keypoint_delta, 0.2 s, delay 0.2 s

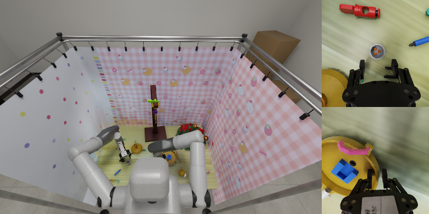R 20 1142 440, 21 97 8, -92 22 -34, 19. L -289 1116 441, 25 87 -44, -86 -1 -50, 51. Camera 1173, 1 72 69, 100 -1 0

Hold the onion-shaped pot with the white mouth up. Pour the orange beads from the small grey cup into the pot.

R551465520500509506432501455 L500500500496500498504500502
